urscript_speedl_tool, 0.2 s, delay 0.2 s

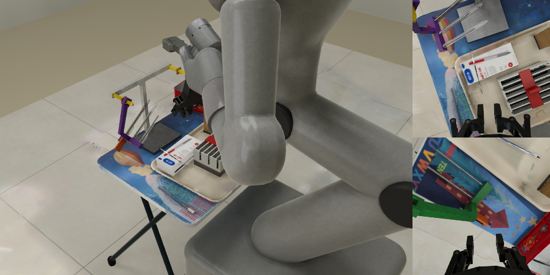R 215 748 1263, -6 100 5, -100 -6 1, 31. L -56 636 955, -22 93 30, 82 1 57, 14. Camera 860, 0 61 80, 100 0 0

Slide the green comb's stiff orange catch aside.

speedl(in_tool([0.005, -0.008, 0.017, 0.03, 0.02, -0.92]), a=5) # right
rq_move(145) # right
speedl(in_tool([0.000, 0.000, 0.000, 0.00, 0.00, 0.00]), a=5) # left
rq_move(204) # left
